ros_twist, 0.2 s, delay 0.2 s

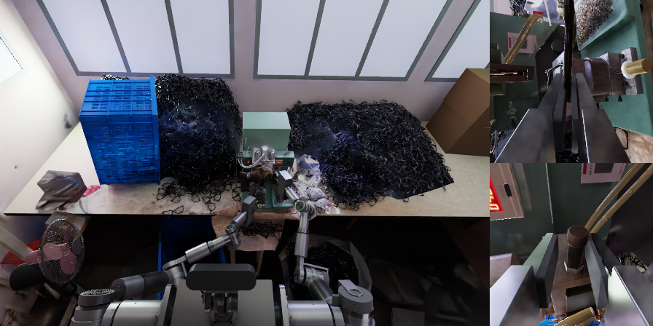R 783 -255 311, 92 31 -24, -25 -1 -97, 18. L 640 -138 219, 78 -49 -40, -41 8 -91, 3. Camera -123 -44 1362, 69 -1 -72, 0 -100 2

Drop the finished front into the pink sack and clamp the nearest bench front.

right_twist: {linear: {x: 0.003, y: -0.001, z: 0.003}, angular: {x: 0.00, y: 0.00, z: 0.00}}
right_gripper: {position: 0.015}
left_twist: {linear: {x: -0.130, y: 0.043, z: 0.085}, angular: {x: 0.00, y: 0.00, z: 0.00}}
left_gripper: {position: 0.000}
